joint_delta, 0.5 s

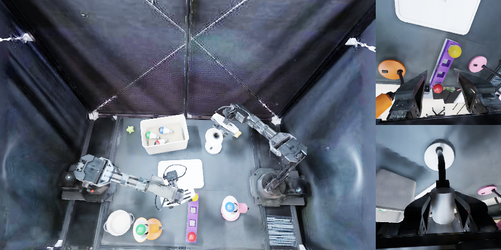R joints -54 8 8 23 79 71, 246 -176 152, -30 25 -92, -65 -76 0, 36. L joints -13 16 -7 4 74 -123, -98 12 165, 3 -13 -99, 32 -94 14, 55. Camera -219 6 1230, 44 -1 -90, 2 -100 3

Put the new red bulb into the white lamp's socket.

R500500500500500500464 L438592364481553542505
